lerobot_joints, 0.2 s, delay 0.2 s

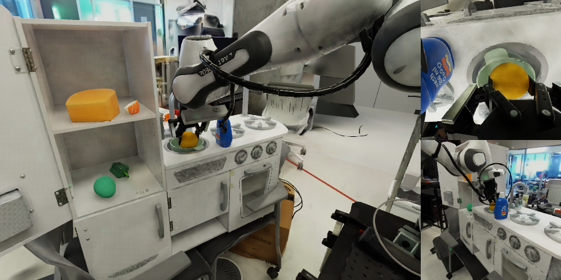R joints 18 56 -23 -65 13 134 19, 837 32 286, 29 -12 -95, 34 94 -2, 61. Camera 273 515 606, 63 -67 -40, -73 -69 0
{"j1.pos": 18.3, "j2.pos": 56.4, "j3.pos": -22.8, "j4.pos": -65.5, "j5.pos": 12.8, "j6.pos": 134.2, "j7.pos": 19.5, "grip.pos": 69}

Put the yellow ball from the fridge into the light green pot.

{"j1.pos": 15.6, "j2.pos": 61.8, "j3.pos": -21.8, "j4.pos": -58.0, "j5.pos": 13.7, "j6.pos": 132.5, "j7.pos": 19.4, "grip.pos": 24}
